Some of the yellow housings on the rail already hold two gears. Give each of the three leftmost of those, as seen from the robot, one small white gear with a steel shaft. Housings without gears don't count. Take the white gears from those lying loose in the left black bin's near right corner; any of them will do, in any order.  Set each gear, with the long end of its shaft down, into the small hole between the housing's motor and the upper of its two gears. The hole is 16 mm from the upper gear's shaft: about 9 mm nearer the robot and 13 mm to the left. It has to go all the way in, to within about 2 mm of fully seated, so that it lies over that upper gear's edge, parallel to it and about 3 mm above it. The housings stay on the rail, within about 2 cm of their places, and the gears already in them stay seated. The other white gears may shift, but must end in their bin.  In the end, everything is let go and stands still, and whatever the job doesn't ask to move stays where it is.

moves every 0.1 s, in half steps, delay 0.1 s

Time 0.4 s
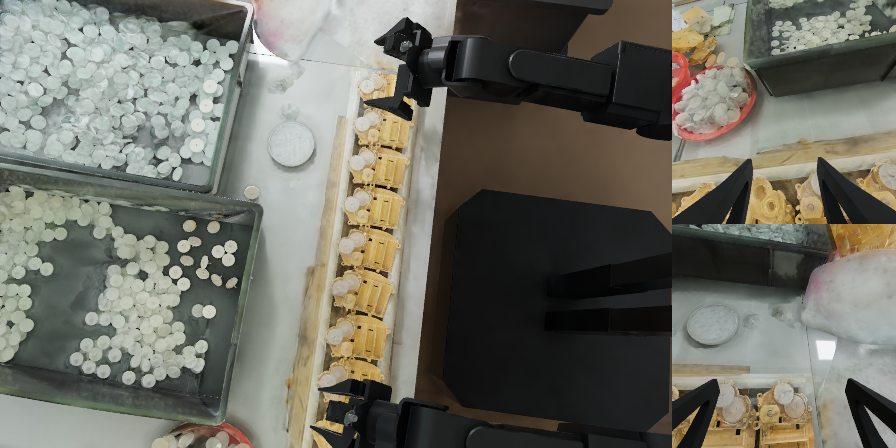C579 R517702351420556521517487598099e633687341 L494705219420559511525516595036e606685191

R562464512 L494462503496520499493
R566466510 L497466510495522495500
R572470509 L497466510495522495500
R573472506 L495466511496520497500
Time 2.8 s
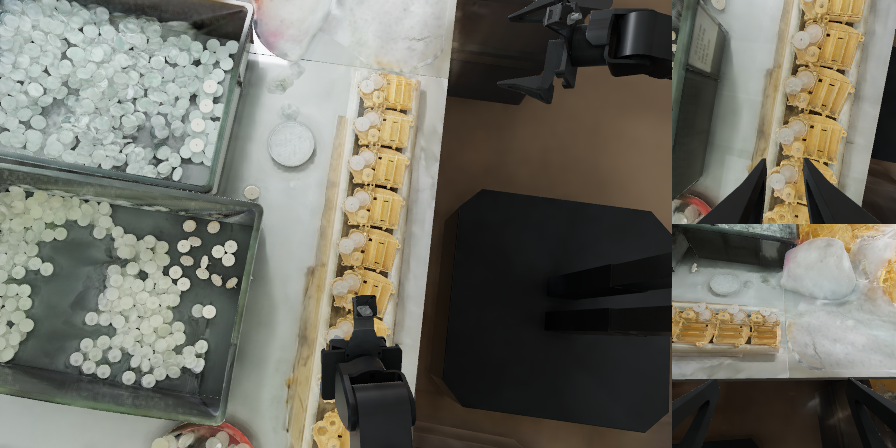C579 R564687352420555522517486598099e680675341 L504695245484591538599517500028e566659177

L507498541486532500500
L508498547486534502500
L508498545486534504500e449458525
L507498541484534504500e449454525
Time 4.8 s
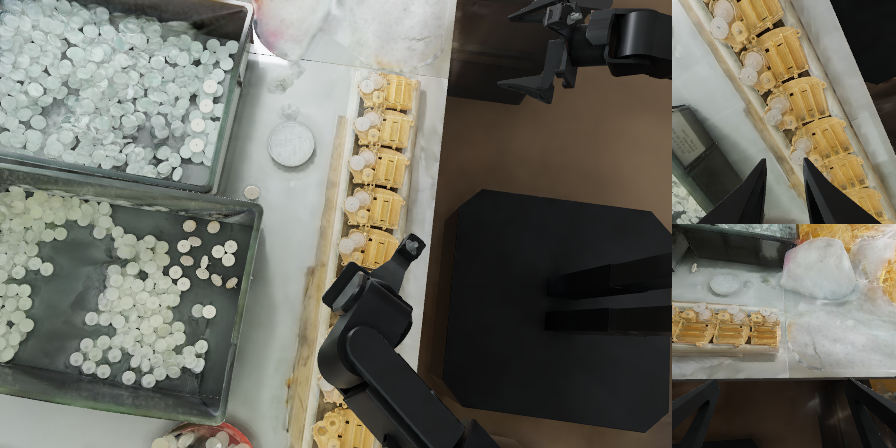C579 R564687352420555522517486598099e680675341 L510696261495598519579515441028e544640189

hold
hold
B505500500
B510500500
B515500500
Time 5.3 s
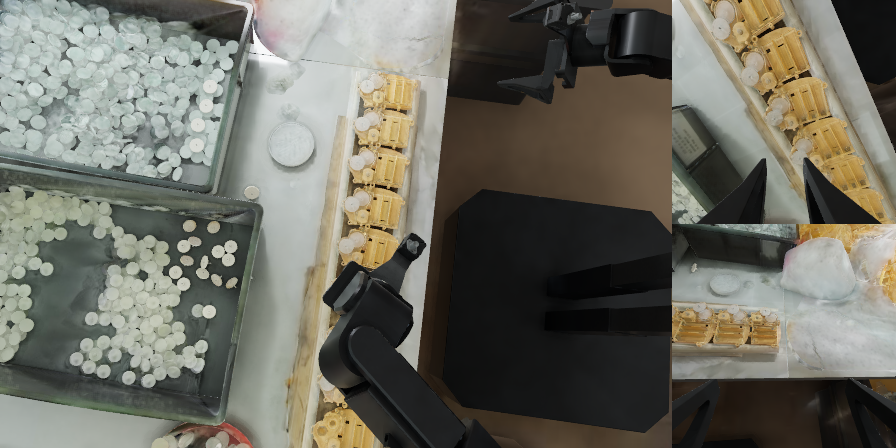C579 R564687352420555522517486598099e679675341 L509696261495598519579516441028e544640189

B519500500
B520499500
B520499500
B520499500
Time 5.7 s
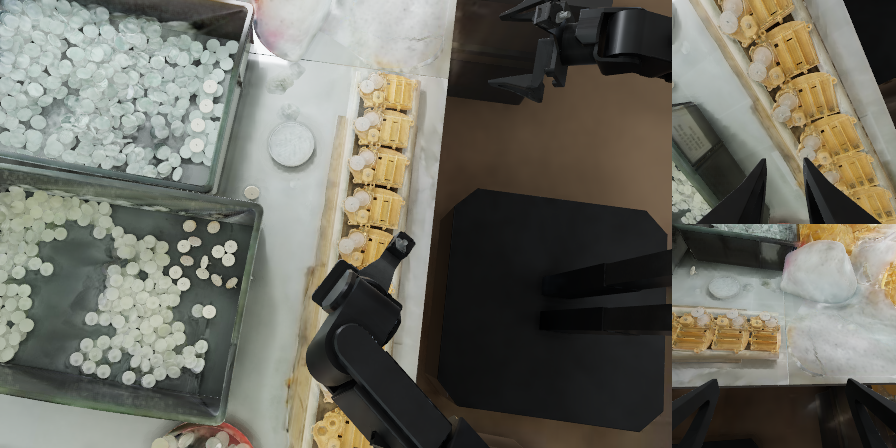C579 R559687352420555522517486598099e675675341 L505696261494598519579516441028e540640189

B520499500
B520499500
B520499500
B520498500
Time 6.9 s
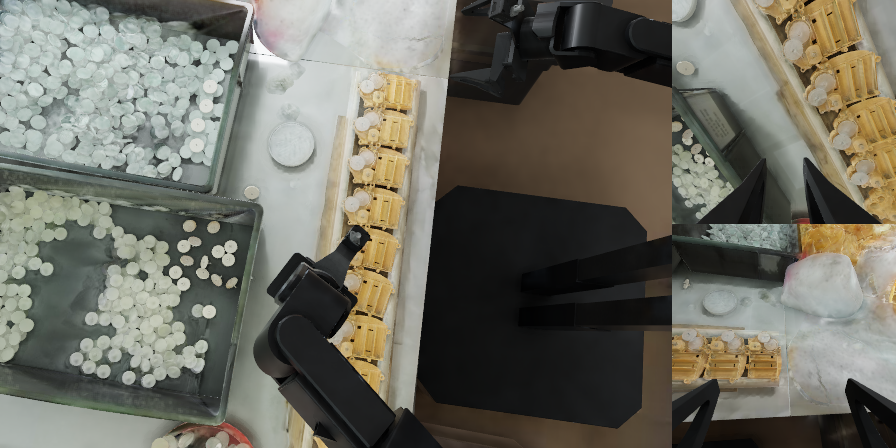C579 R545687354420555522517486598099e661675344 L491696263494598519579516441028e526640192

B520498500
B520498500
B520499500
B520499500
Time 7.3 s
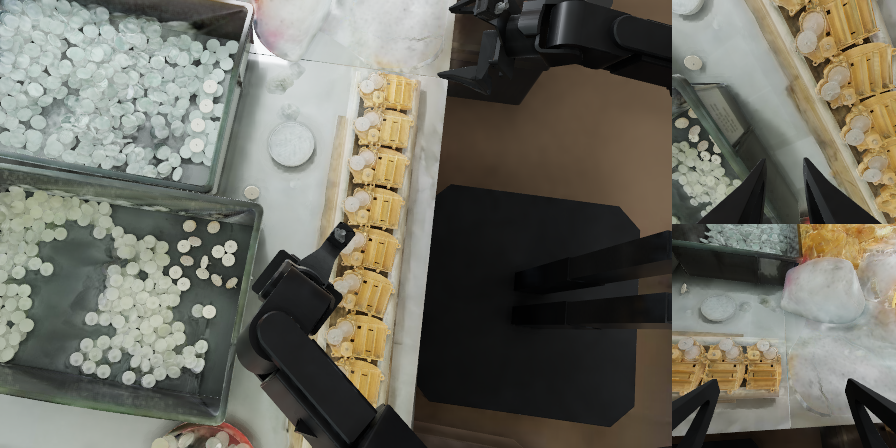C579 R540687355420555522517486598099e656675344 L486696264494598519579516441028e521640192

B520499500
B520498500
B520498500
B520498500
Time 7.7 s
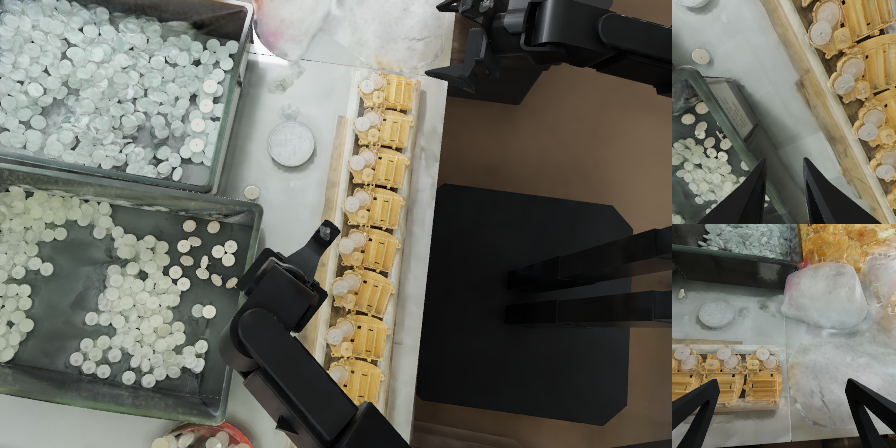C579 R536687356420555522517486598099e651675345 L481696265494598519579516441028e516640193

B521498500
B521498500
B520499500
B520499500
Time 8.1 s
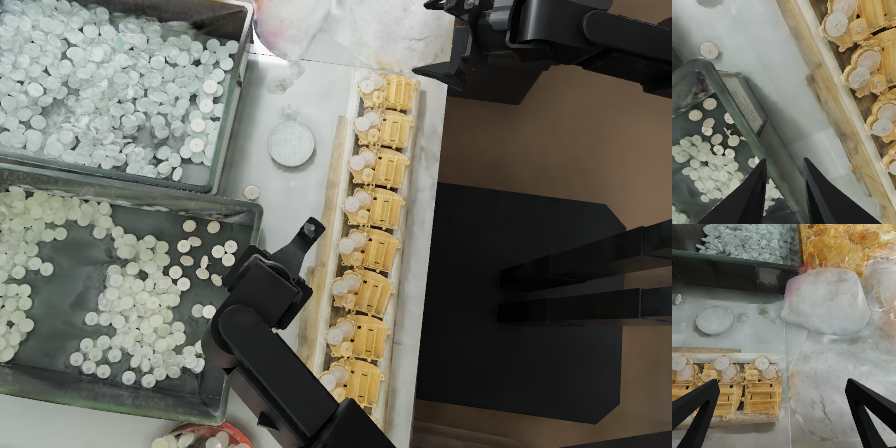C579 R531687357420555522517486598099e646675346 L476696266494598519579516441028e511640194

B520499500
B520498500
B520498500
B520498499
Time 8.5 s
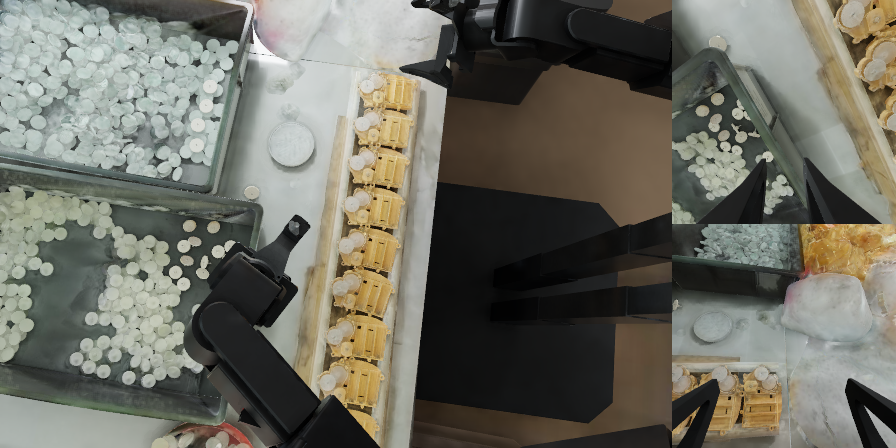C579 R526687358420555522517486598099e642675347 L471696267494598519579516441028e507640195

B520498500
B520499500
B520499500
B520499500
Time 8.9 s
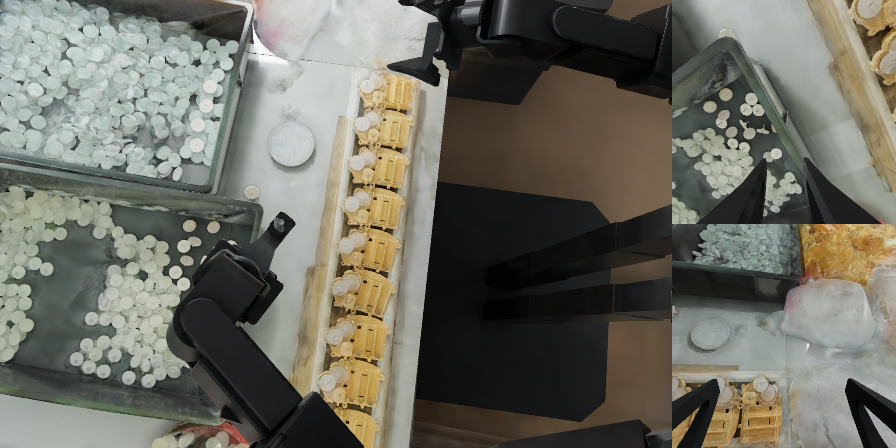C579 R521687358420555522517486598099e637675348 L467696267494598519579516441028e502640196

B520498500
B520498500
B520498500
B520498500
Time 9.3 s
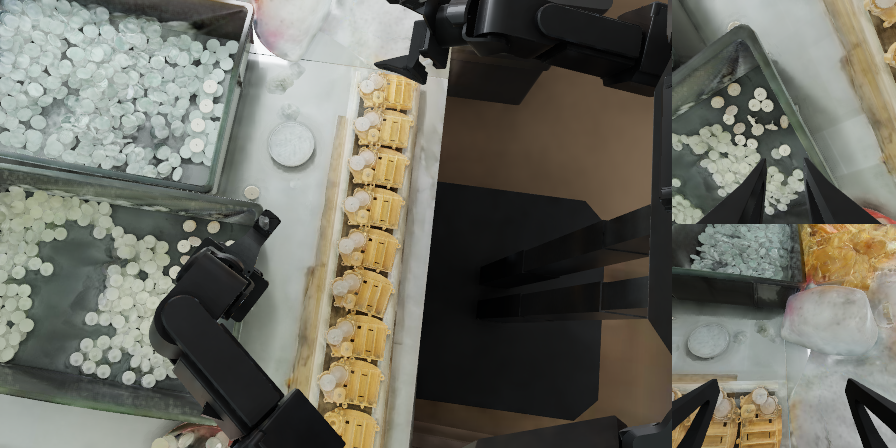C579 R516687359420555522517486598099e632675348 L462696268494598519579516441028e497640196

B520499500
B520499500
B520499500
B520498500
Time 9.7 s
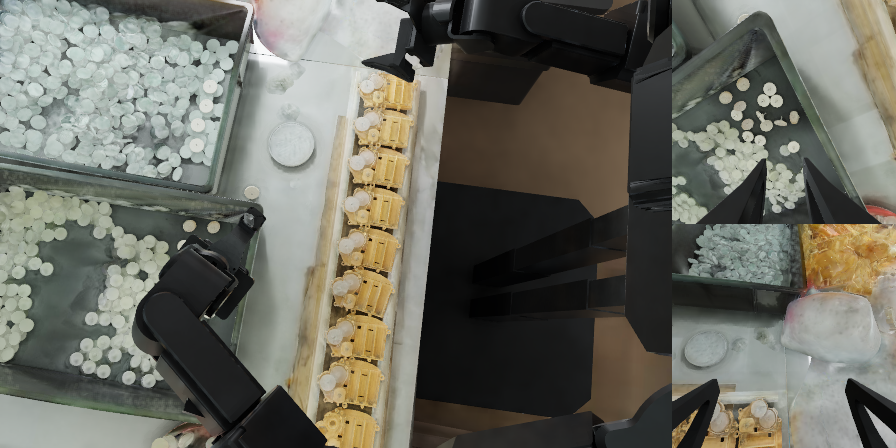C579 R512687360420555522517486598099e627675349 L457696269494598519579516441028e492640197

B520498500
B520498500
B520498500
B520498500
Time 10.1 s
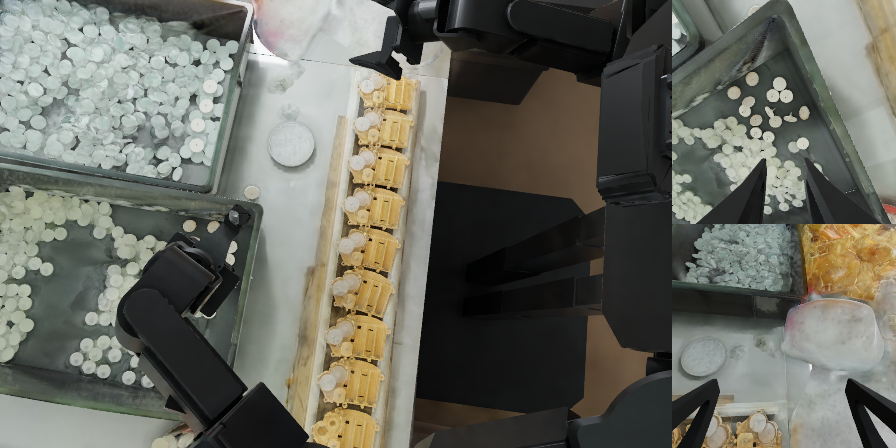C579 R507687361420555522517486598099e623675350 L452696270494598519579516441028e488640198

B520499500
B520499500
B520499500
B521498500
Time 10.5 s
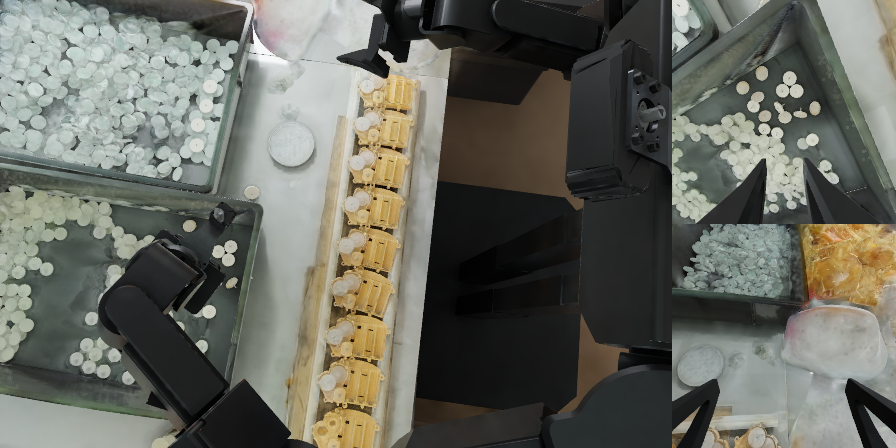C579 R502687362420555522517486598099e618675351 L448696271494598519579516441028e483640199

B516498500
B511499500
B506499500
hold
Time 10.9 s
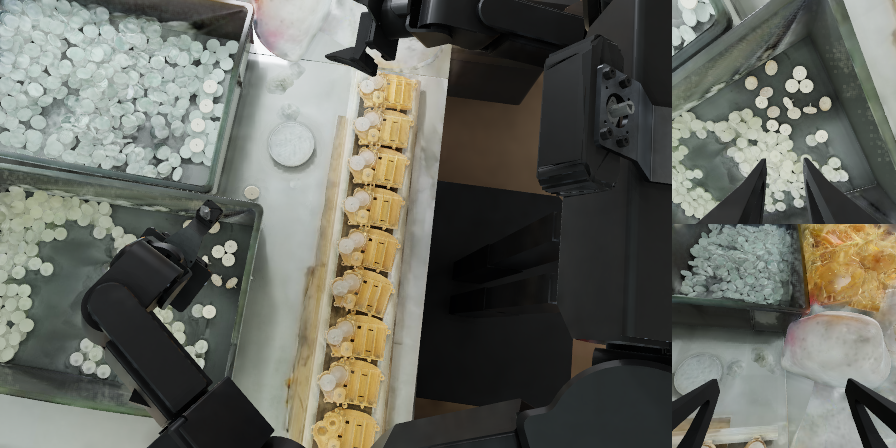C579 R499687362420555522517486598099e615675351 L444696271494598519579516441028e480640199

hold
hold
L495522491
L491542481
L497560478501496494500e505504493
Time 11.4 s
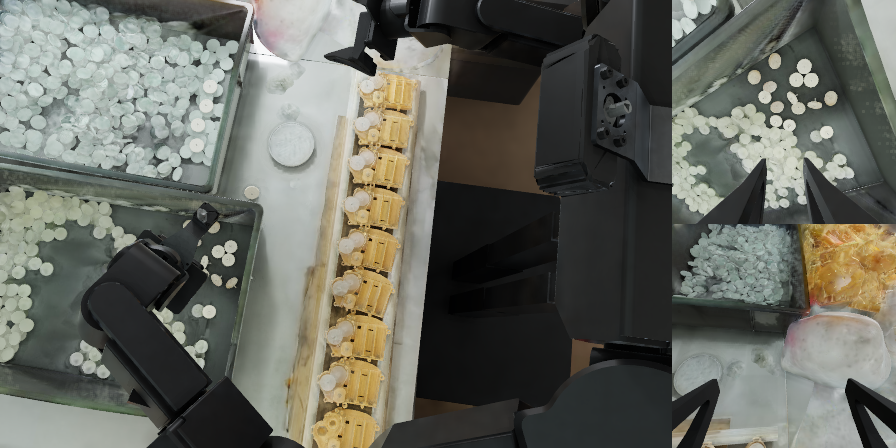C579 R499687362420555522517486598099e614675351 L442698270492598519579518441028e480641199

L494570471499496494500e499492492
L491572461494500499500
L484558458496496499500
L492542467496496499500
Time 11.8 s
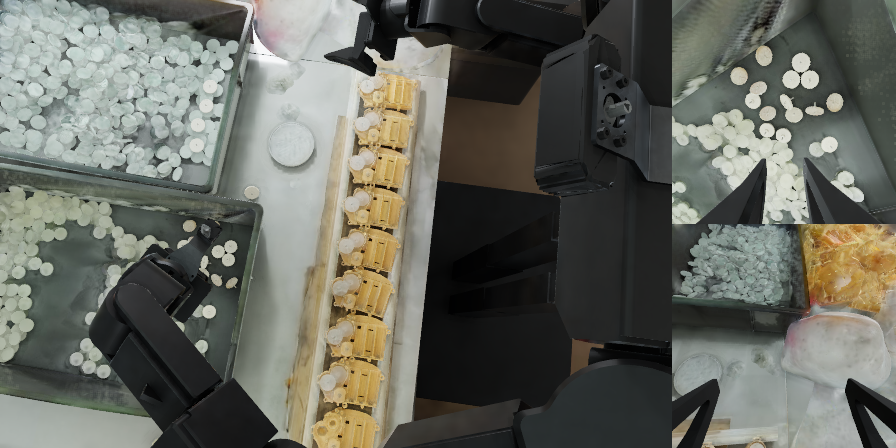C579 R499687362420555522517486598099e614675351 L441711267494598521579517441028e480641199

L497538478496496499500
L498538486e495494505
L502538488e493494507
L505532489494500497500
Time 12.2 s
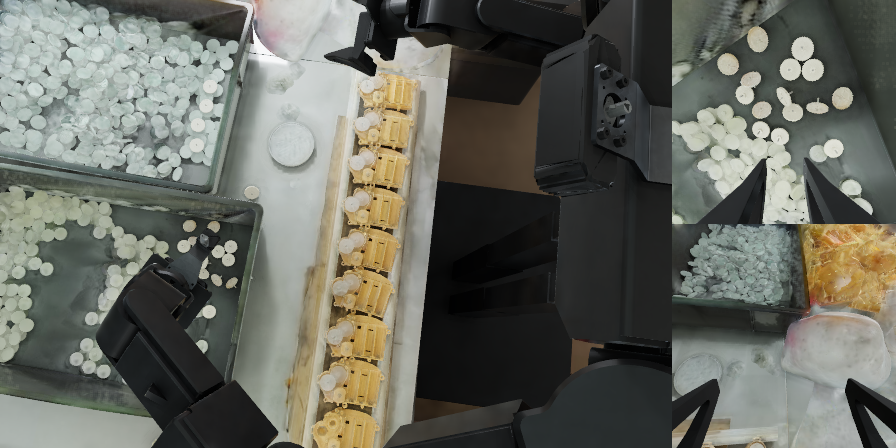C579 R499687362420555522517486598099e614675351 L441718265495598519580516442028e480641200

L496518499
L496514503
L501514506
L504516512
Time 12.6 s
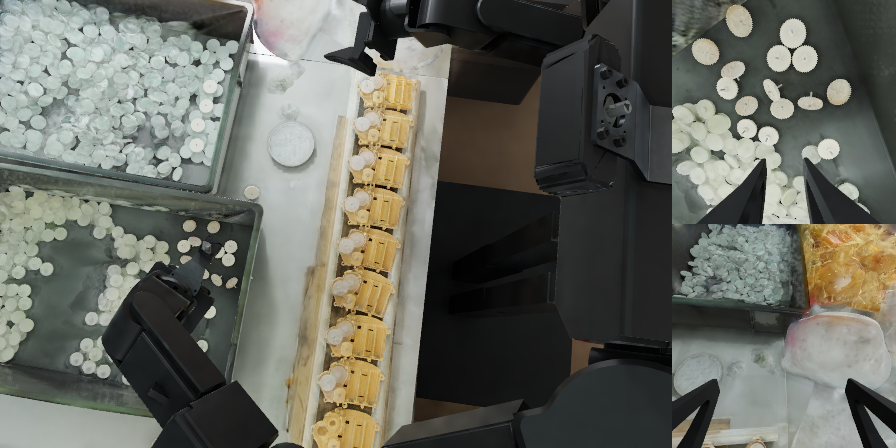C579 R499687362419555522517486598099e614675351 L440720263494598518581516443028e479641200

L506518511
L505516507
L505516507
L507514505
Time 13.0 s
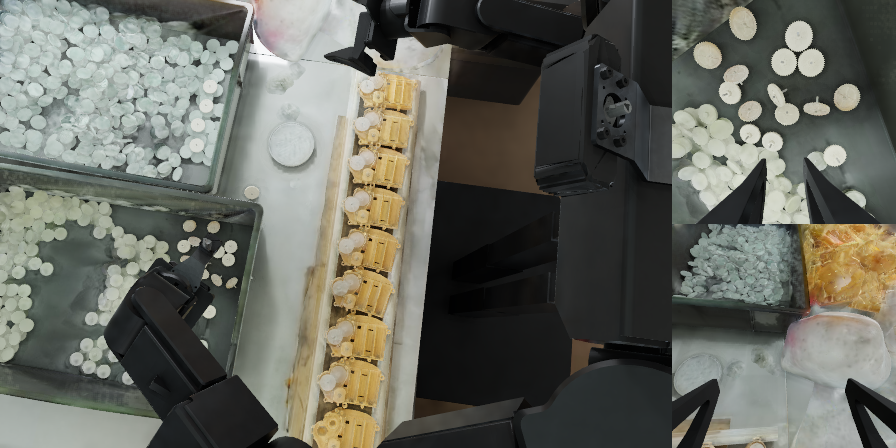C579 R499687362419555522517486598099e614675351 L439722265493598519581516443028e479642202

L508510503
L508508503
L508508503
L508508503
L508508503
L506506503
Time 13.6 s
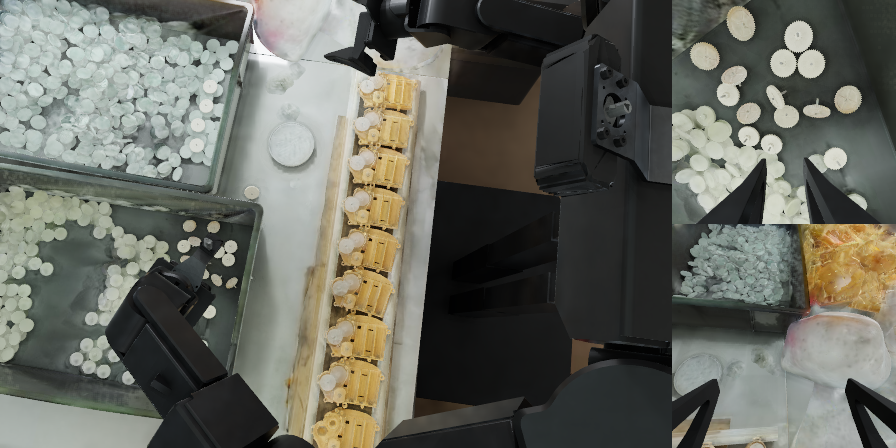C579 R499687362419555522517486598099e614675351 L440723265494598518581516443028e479642202

L503502504
hold
hold
hold
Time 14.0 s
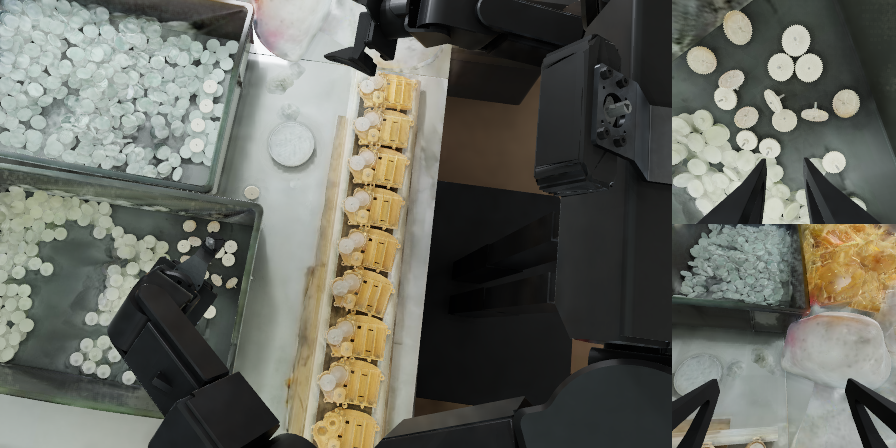C579 R499687362419555522517486598099e614675351 L440723265494598518581515443028e479642203

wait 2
L501508506
L503514508
L505518509
L505520507
L503520506
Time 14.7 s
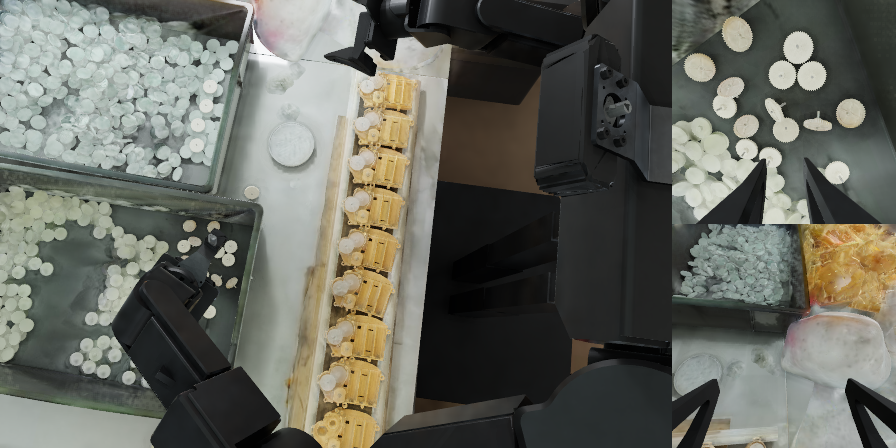C579 R499687362419555522517486598099e614675351 L441726267494598519581515443028e479643205

L503518506
L503518504
L502518502
L502516502
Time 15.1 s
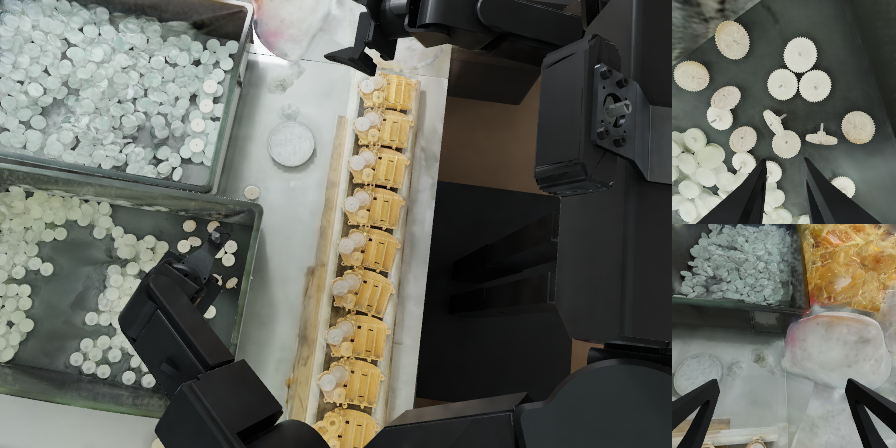C579 R499687362419555522517486598099e614675351 L441729268494598519581515443028e479644207

L503516504
L503510508
L507506509
L509502511
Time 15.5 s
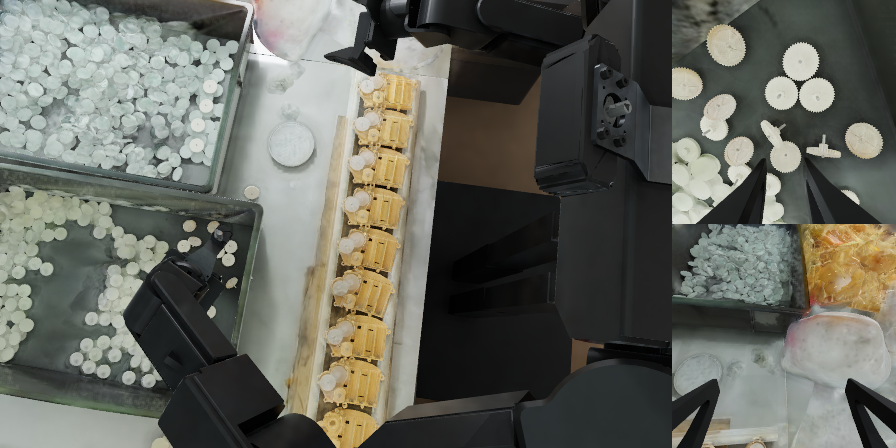C579 R499687362419555522517486598099e614675351 L442731270494598518581515443028e479645208

L510500513
L510498517
L511494521
L506494517
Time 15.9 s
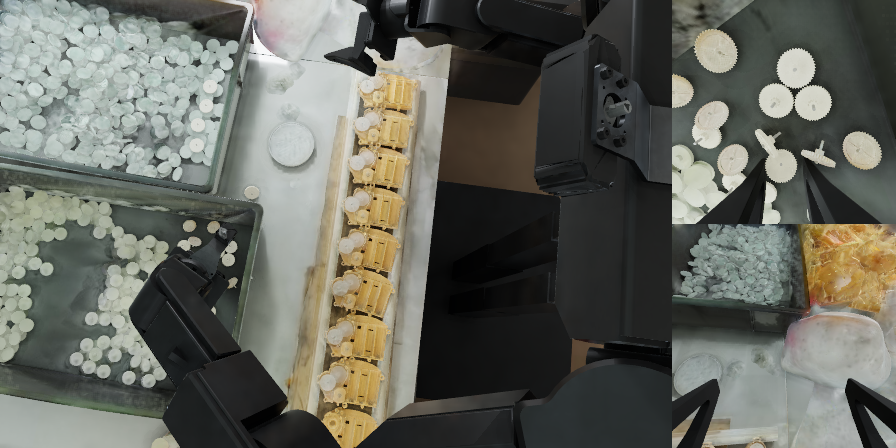C579 R499687362419555522517486598099e614675351 L443732270494598516581514443028e480646209

L506496513
L503496510
L503496508
L503496508
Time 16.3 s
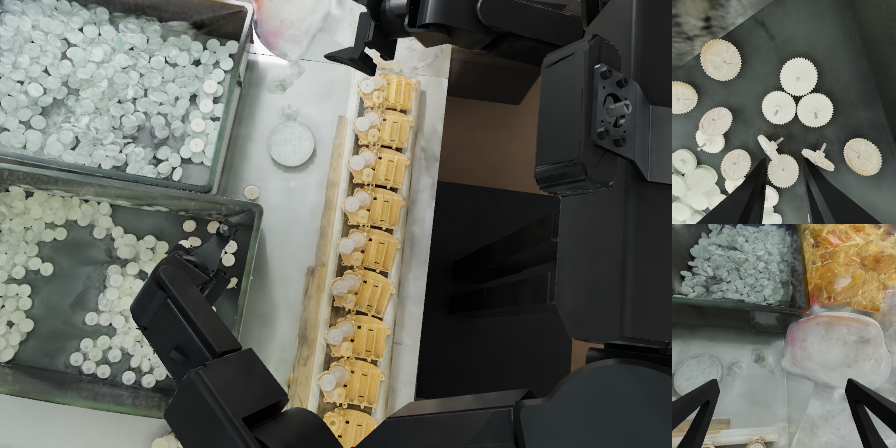C579 R499687362419555522517486598099e614675351 L443731271494598517581515443028e480647209

L503496508
L503496508
L503498506
L502498502
hold
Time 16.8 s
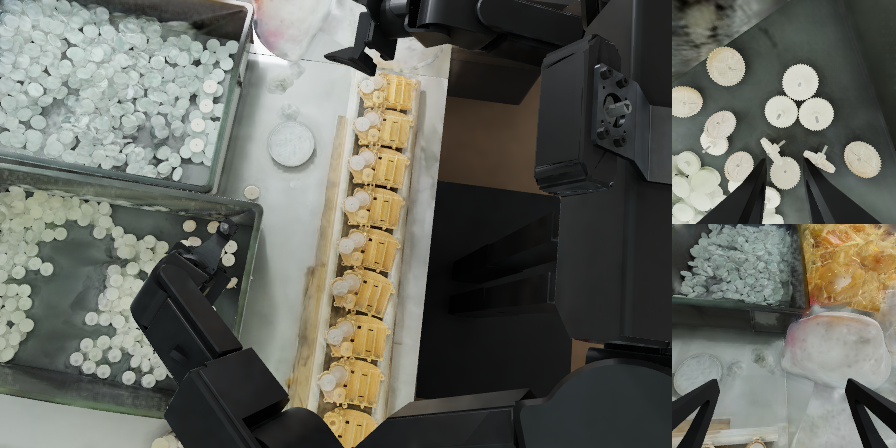C579 R499687362419555522517486598099e614675351 L444731272494598518581515443028e480647209

hold
hold
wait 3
L498502498500500500495
L500502498500500500495
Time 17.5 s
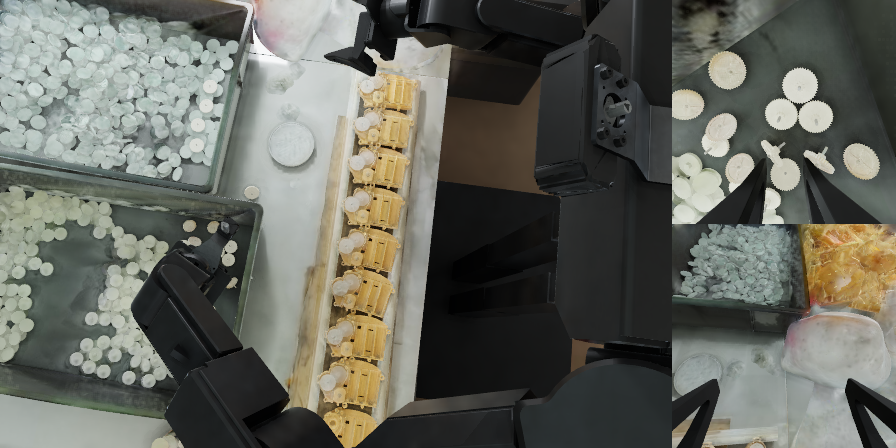C579 R499687362419555522517486598099e614675351 L444731272494598518581515443027e480647209

L497502496500500500492
L497502496500500500492
L497502496498500500492
L497500496498500500492
